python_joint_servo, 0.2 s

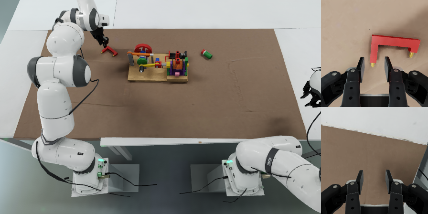R joints 6 -41 -49 -146 -33 113 60, 268 -707 143, 0 -1 -100, -99 -17 0, 42. L joints -16 36 9 -80 -7 117 37, 725 397 61, 1 0 -100, -60 -80 -1, 36. Camera -179 1 1049, 42 2 -91, 0 -100 -2
right.servo_j([0.096, -0.715, -0.855, -2.555, -0.577, 1.972, 1.052])
right.gripper.move(0.042)
left.servo_j([-0.274, 0.629, 0.166, -1.398, -0.114, 2.047, 0.648])
left.gripper.move(0.036)

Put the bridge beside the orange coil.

left.servo_j([-0.272, 0.636, 0.162, -1.405, -0.115, 2.058, 0.664])
